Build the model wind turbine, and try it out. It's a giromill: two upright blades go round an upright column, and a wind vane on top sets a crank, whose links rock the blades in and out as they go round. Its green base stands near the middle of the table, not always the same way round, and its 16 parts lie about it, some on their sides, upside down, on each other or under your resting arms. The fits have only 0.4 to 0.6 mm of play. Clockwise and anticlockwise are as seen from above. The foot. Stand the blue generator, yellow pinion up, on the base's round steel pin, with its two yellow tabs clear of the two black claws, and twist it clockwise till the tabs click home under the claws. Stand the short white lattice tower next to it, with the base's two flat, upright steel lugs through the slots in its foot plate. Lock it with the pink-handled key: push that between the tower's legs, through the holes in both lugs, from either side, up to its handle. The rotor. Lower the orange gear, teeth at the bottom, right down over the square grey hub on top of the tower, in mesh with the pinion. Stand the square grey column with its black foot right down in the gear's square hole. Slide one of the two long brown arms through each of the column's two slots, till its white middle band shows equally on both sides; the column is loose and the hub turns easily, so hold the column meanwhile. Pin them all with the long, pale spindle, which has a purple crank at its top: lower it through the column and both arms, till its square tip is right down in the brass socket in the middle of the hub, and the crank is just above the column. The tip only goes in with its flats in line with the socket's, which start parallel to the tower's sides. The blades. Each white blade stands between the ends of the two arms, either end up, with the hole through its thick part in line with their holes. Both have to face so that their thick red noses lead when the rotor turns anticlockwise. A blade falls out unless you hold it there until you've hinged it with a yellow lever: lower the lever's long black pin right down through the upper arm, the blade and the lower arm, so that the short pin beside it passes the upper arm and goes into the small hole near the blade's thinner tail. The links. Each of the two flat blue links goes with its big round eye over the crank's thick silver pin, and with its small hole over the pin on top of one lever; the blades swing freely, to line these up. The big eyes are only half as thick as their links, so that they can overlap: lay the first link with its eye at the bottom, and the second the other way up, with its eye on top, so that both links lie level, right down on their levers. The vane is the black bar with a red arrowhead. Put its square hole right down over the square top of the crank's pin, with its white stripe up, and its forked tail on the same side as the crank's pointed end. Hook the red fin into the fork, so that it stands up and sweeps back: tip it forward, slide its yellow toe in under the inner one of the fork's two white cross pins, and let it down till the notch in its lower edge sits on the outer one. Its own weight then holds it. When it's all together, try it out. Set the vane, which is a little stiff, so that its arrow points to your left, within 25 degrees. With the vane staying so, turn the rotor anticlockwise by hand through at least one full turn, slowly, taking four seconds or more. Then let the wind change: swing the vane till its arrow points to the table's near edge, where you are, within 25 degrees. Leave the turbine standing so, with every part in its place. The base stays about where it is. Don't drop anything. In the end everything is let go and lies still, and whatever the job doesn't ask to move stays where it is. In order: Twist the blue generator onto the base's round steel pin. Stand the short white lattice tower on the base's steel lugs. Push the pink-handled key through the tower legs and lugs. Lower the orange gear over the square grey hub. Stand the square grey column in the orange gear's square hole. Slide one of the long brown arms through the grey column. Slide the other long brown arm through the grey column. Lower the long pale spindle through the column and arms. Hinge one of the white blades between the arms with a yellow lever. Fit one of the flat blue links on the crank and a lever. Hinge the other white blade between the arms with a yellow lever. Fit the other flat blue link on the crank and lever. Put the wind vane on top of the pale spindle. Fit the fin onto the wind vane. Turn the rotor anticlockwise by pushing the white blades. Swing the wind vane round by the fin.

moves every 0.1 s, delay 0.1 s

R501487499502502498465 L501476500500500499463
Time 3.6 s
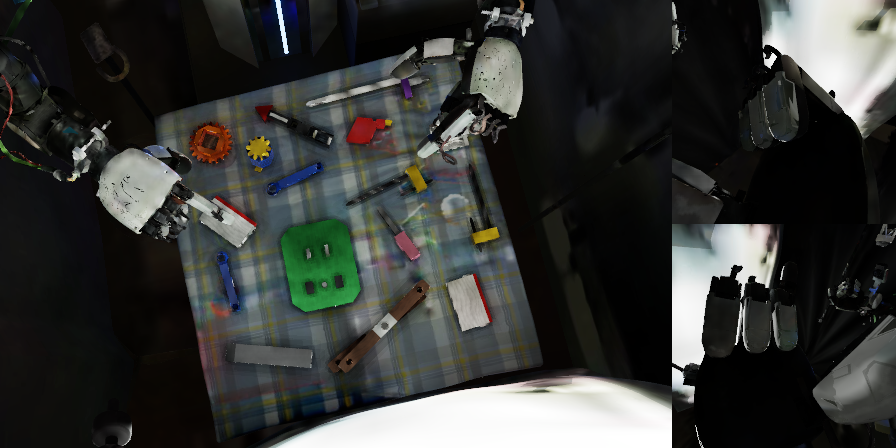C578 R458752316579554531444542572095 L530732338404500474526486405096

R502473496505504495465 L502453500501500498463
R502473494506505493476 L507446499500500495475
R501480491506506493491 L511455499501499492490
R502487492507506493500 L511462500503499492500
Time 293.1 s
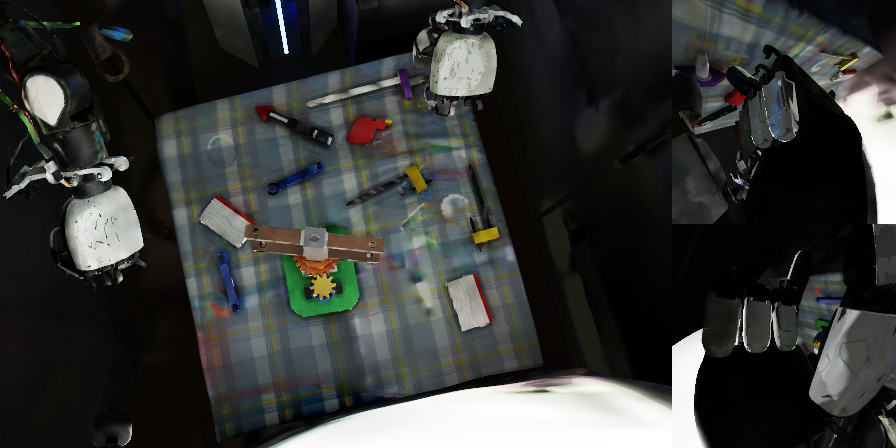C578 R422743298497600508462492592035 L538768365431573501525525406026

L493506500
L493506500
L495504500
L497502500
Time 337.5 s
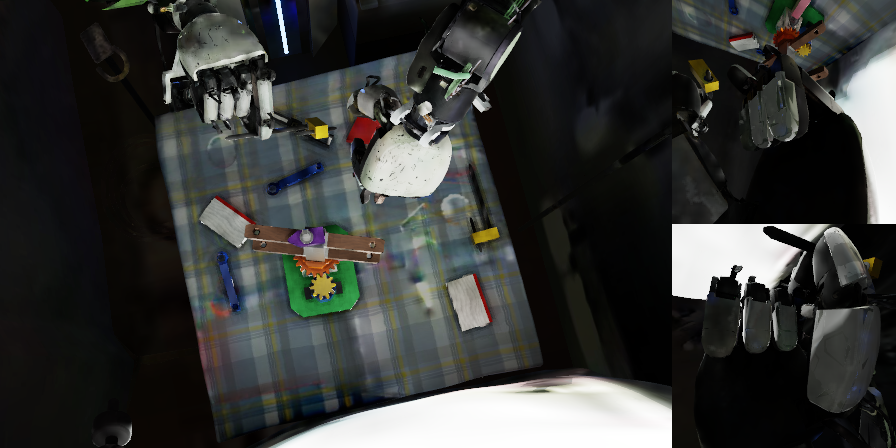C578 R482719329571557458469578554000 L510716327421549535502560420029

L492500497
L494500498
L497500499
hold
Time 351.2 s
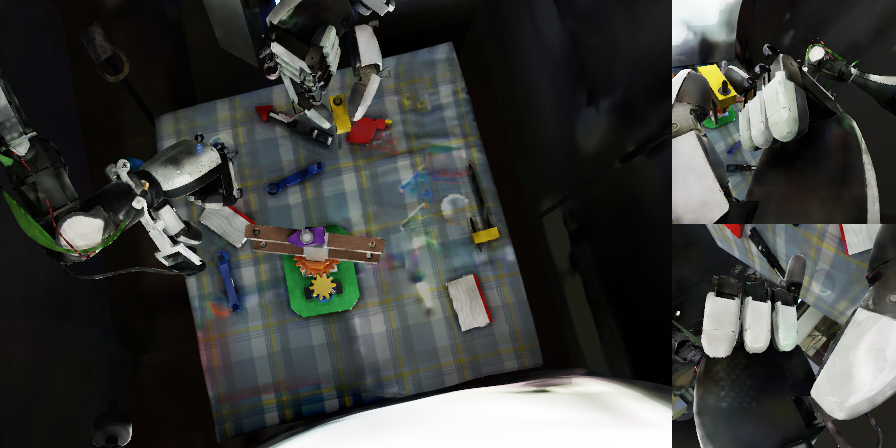C578 R462757312500600501441501419062 L505694324521555419403500475014

L497493503495502498490
L498496502497501499490
L499498501
hold
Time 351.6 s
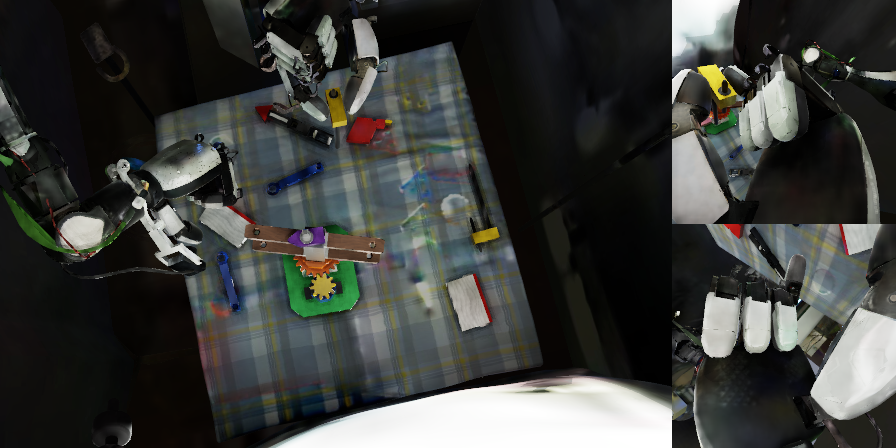C578 R462757312500600501441501419062 L504692324521551417403501476014

hold
hold
R500509500
R500518500
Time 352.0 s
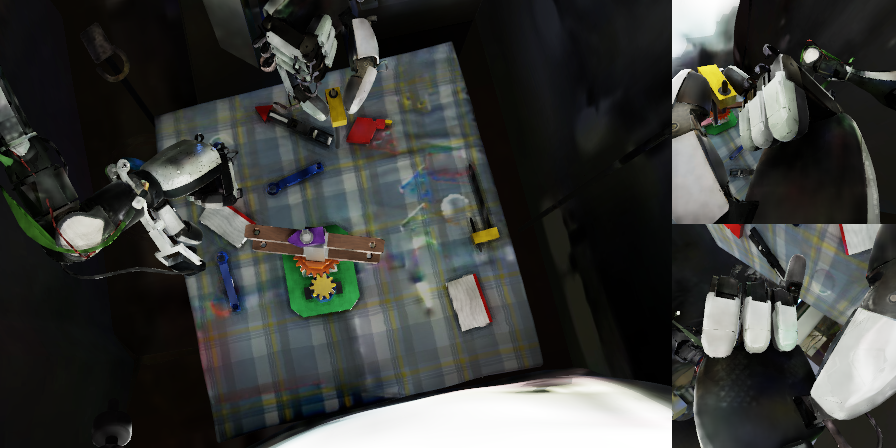C578 R461758312501600501442502419062 L504692324521551416403501477014

R500522501
R501520501
R502516501
R501510500
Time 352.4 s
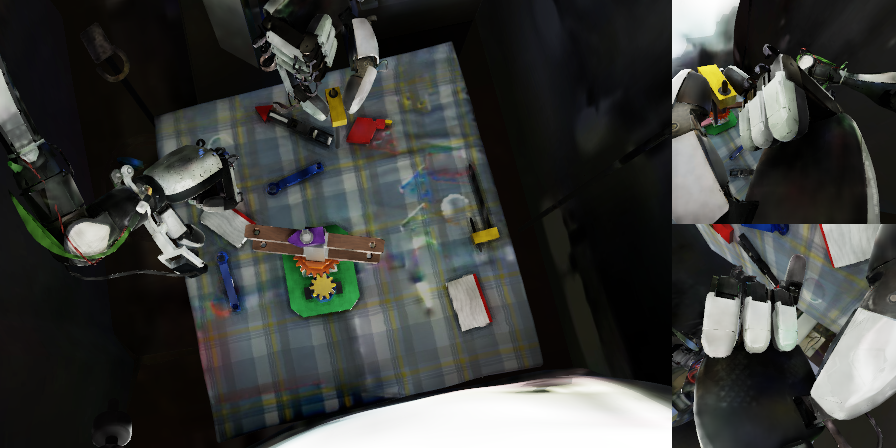C578 R461765313500600501442501419062 L504692324521551416403501477014

R501508500
R501507500
R501509500
R501509500
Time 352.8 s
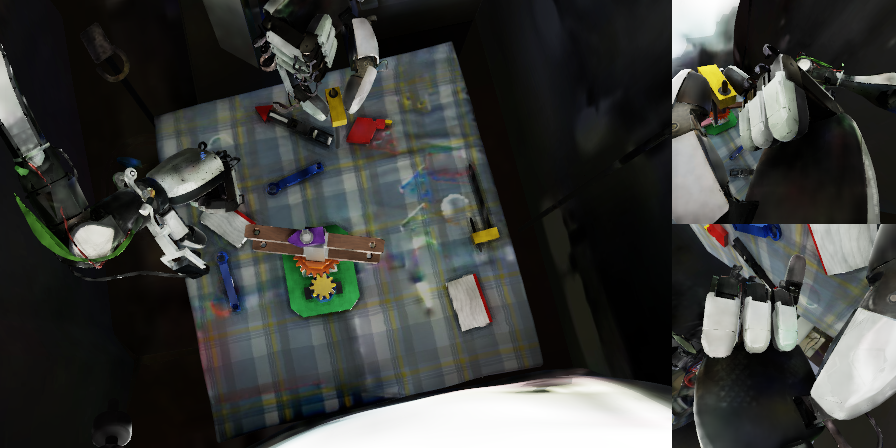C578 R461767313500600501442501419062 L504692324521551416403501477014

R501509500
R501508500
R501505500
R501502499
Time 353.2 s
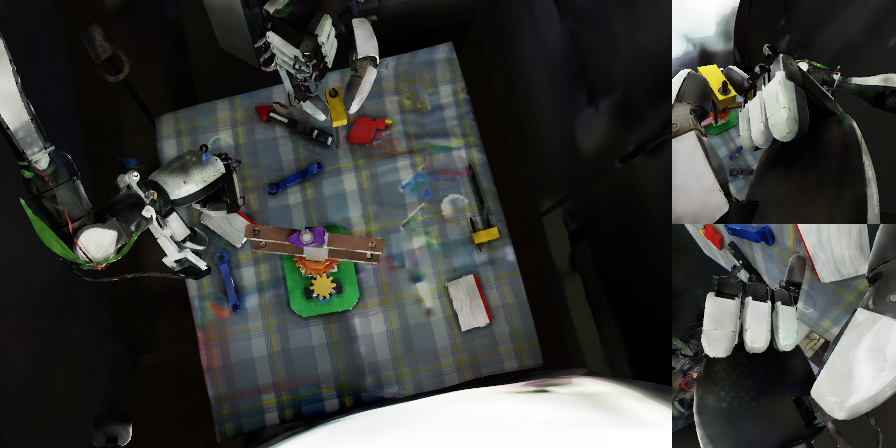C578 R461770313500600501442501419062 L504692324521551416403501477014

hold
hold
hold
R501501500
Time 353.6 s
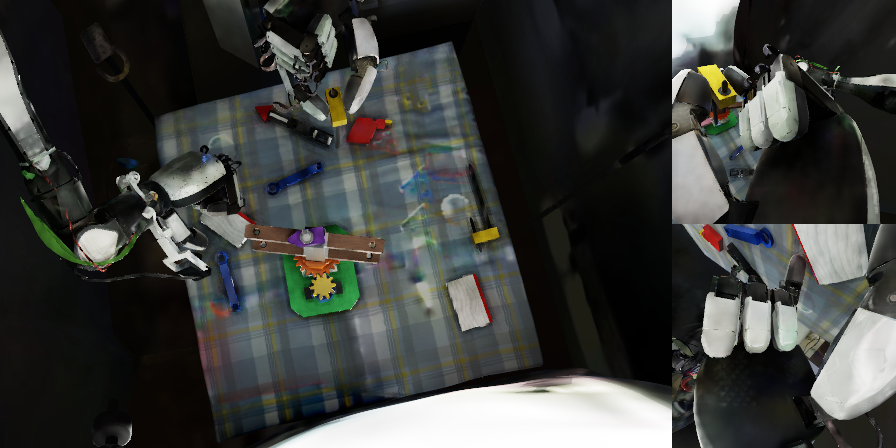C578 R461771312500600501442501419062 L504692324521551416403501477014

R501502500
R501504500
R500504500
R500504500
R500504500
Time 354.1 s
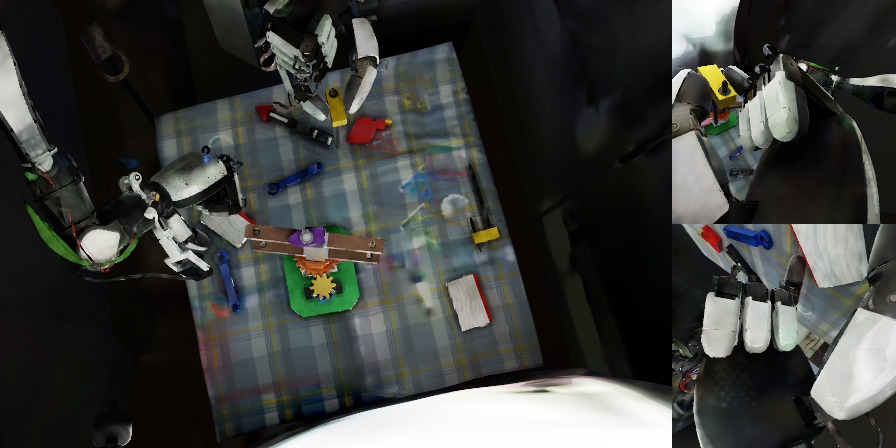C578 R461772312501600501442501419062 L504692324521551416403501477014

R500504500
R500504500
R500505500
R500500500
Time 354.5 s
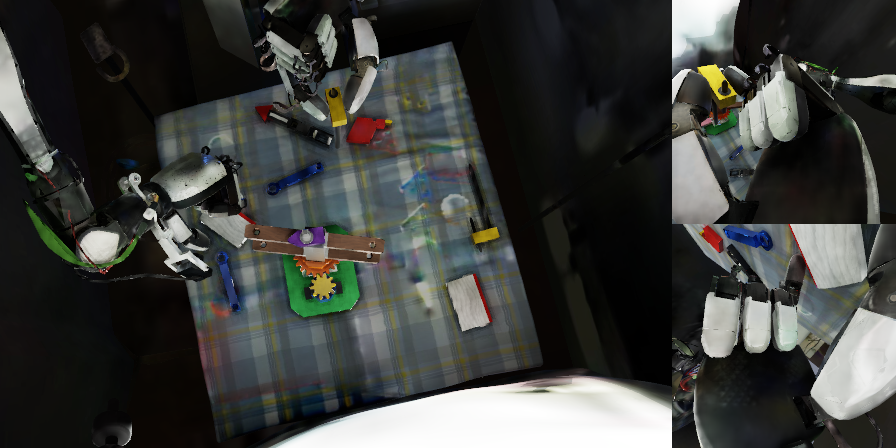C578 R461772312501600502441502419062 L504692324521551416403501477014

R500500500500500500500
hold
hold
hold
R500501500500500500493
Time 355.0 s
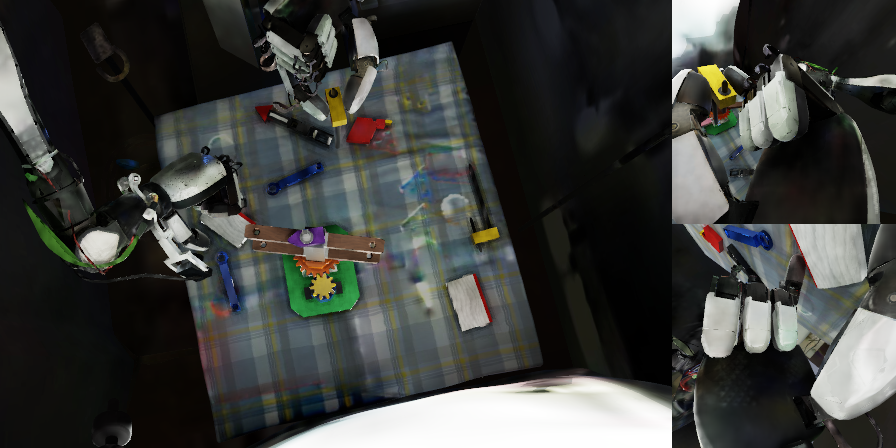C578 R461772312501600502442502419062 L504692324521551416403501477014

R500502500500500500493
R500502500
R500502500
R501502501
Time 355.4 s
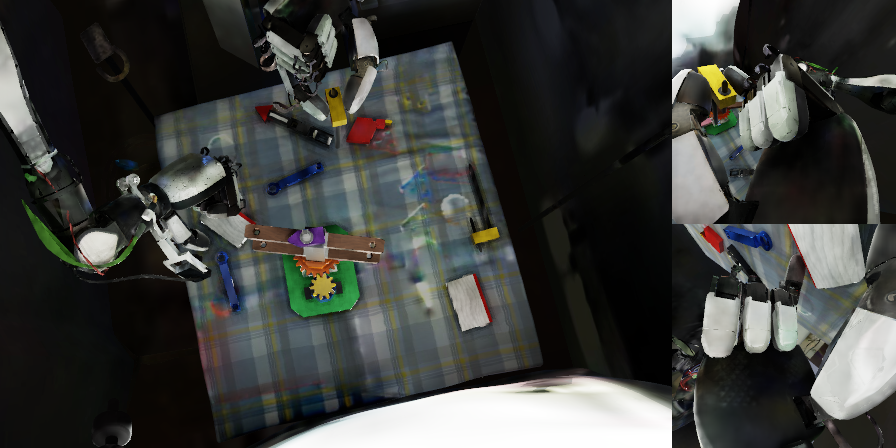C578 R461772312502600502441503419060 L504692324521551416403501477014

R501502501
R501502501500500500489
R501502500500500500489
R501501501500500500492
R503501504
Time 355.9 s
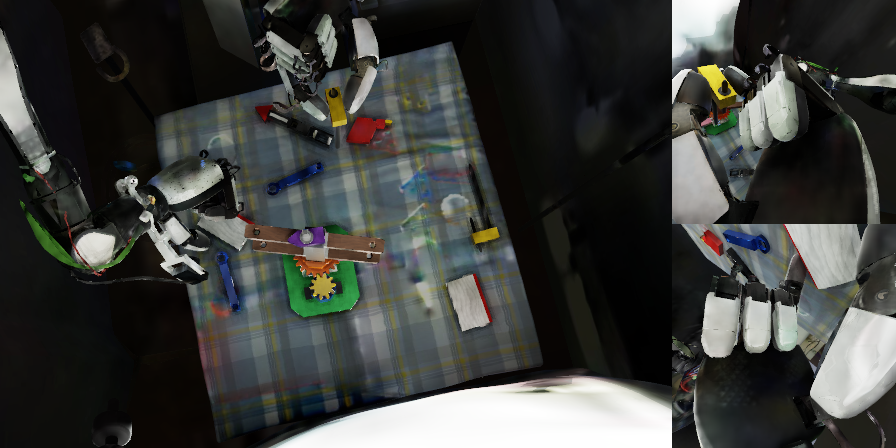C578 R460772311501600501440501420050 L504692324521551416403501477014

R504501504
R504500504
R504500504
R503500504501499500494
R503499504501499500494
